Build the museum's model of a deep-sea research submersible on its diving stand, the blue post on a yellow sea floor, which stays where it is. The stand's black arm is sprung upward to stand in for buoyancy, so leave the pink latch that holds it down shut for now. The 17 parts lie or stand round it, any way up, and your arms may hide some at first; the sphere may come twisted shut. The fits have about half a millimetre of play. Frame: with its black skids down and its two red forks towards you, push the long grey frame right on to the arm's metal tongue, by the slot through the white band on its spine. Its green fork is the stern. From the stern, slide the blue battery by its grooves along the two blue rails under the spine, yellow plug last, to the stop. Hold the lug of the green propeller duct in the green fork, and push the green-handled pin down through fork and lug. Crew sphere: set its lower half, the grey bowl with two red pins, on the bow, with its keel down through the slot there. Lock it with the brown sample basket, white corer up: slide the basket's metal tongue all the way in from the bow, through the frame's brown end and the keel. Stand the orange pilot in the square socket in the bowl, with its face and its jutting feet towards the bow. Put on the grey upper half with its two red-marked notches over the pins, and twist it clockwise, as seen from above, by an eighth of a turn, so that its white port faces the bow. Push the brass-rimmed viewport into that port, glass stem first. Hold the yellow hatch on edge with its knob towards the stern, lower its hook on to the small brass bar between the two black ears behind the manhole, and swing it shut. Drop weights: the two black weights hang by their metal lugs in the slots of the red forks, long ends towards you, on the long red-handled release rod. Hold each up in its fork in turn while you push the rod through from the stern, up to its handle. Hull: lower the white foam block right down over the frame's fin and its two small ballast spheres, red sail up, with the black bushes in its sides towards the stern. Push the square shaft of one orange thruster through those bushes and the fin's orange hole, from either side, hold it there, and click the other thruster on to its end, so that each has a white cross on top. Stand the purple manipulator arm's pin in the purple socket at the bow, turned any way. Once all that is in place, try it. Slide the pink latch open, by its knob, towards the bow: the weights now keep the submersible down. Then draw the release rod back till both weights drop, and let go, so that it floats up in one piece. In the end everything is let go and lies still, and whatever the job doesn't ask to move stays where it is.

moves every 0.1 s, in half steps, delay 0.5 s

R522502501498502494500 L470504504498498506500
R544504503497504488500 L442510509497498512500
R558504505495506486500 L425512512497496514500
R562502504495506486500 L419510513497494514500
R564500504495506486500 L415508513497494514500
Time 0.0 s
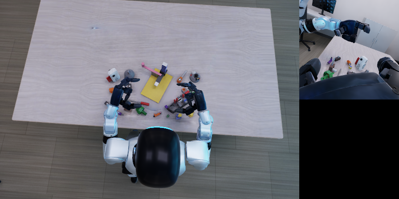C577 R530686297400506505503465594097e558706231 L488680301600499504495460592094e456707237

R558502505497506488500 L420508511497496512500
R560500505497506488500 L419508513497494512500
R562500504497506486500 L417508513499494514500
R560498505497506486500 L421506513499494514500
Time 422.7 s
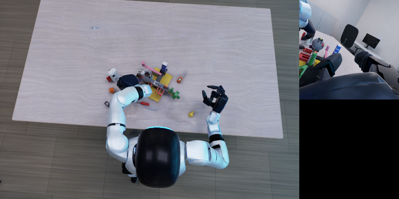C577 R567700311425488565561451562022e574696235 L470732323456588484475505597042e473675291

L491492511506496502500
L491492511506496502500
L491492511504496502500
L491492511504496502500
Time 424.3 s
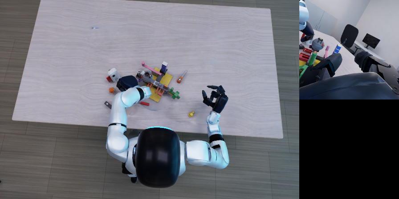C577 R567700311425488565561451562022e574696235 L469735323455588485476504597042e475676291

L493488514508498504500
L493488514508498504500
L493490510506498502500
L495492510506498502500
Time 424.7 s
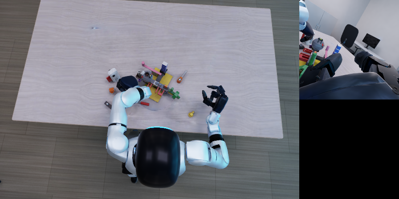C577 R567700311425488565561451562022e574696235 L468736322456588483475506597042e475676291

L495492510
L493492510504496502500
L493492510504496502500
L493490512506498502500
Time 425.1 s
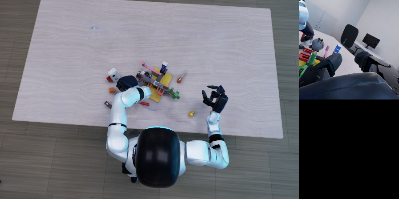C577 R567700311425488565561451562022e574696235 L468735323455588485476504597042e475676291

L493490514508498502500
L493490514508498502500
L493490512506498502500
L493490512506498502500
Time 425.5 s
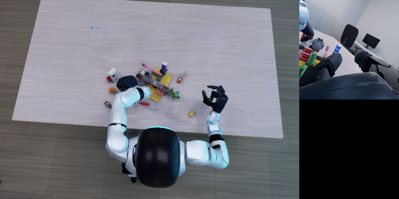C577 R567700311425488565561451562022e574696235 L468736322455588483475506597042e475676291

L493490512506498502500
L485494517508496504500
L479498519512496505500
L475500521514498507500
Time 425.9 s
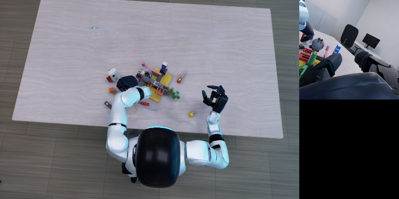C577 R567700311425488565561451562022e574696235 L469735322455588484476505597042e475676291

L481496519512498505500
L485496519510500505500
L485500515508498504500
L485500513506498504500
L485500513506498504500
L485500513506500504500
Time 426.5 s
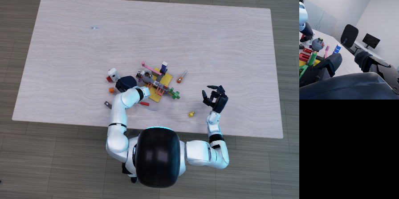C577 R567700311425488565561451562022e574696235 L466737323455588486474502597042e475677290

L487498513506500504500
L489492515508498504500
L491490515508498504500
L493490514506498504500
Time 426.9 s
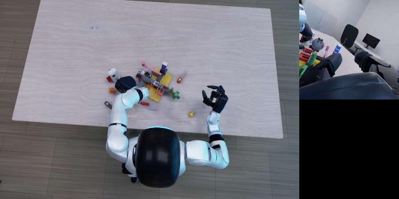C577 R567700311425488565561451562022e574696235 L465739323454588486474502597042e475679290

L493490512506498502500
L491490513506498504500
L491488515508498504500
L493488514508500504500
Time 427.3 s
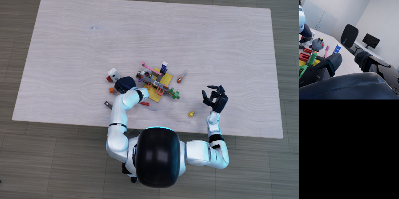C577 R567700311425488565561451562022e574696235 L465740323454588486475502597042e475679290

L491488513506498504500
L493490510506498502500
L491490511506498502500
L491490513506498502500
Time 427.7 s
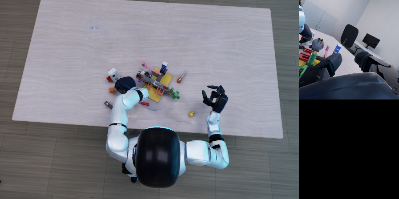C577 R567700311425488565561451562022e574696235 L465740323454588486474502597042e475679290

L491490511506498502500
L493490510506498502500
L493490510506498504500e508494502
L493490510504496504500e508494502
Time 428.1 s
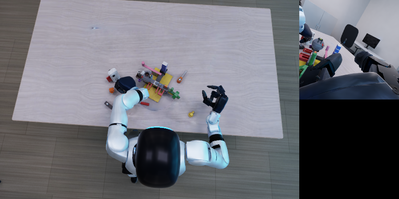C577 R567700311425488565561451562022e574696235 L465739323454588487475501597042e475679290

L491490513506496504500
L489488515506496502500
L491488515506498502500
L491488515506498502500
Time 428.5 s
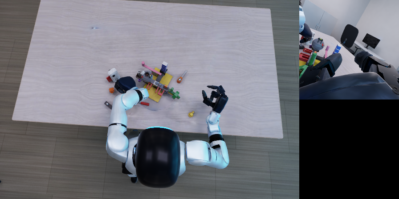C577 R567700311425488565561451562022e574696235 L465740323454588487476501597042e475679290

L491488517508498504500
L491486517508498504500
L491486517508500504500
L491488515508500504500
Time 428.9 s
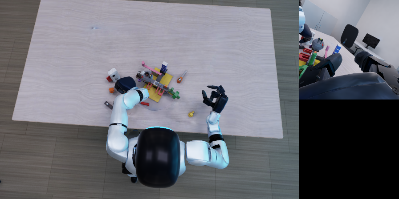C577 R567700311425488565561451562022e574696235 L465740323454588486474502597042e476679290

L491488515508500504500
L491488515506498504500
L491488513506498502500
L491488515506498504500
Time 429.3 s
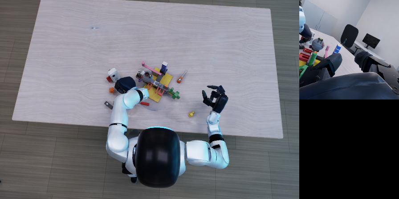C577 R567700311425488565561451562022e574696235 L465740323454588486474502597042e476679290

L489486515508498504500
L491488517508498504460
L491488515508498504460
L491488515506498504471
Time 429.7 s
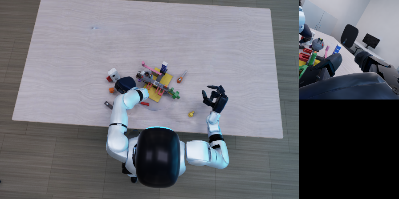C577 R567700311425488565561451562022e574696235 L465740323454588486475502597042e475679290

L491488515506498504486
L491488515506498504486
L493488514506498502486
L491488515506498504490
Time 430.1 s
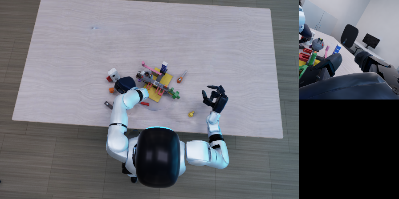C577 R567700311425488565561451562022e574696235 L465740323454588487475501597017e475679290

L493488512506498504490
L493488514506498504490
L491488513506498504490
L491488515508498502490
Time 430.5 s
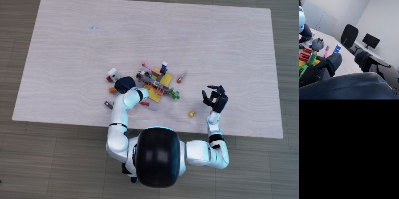C577 R567700311425488565561451562022e574696235 L465740323454588486474502597017e475679290

L491488515508498502490
L493488514506498502490
L493490512506498504490
L491488513506498504490
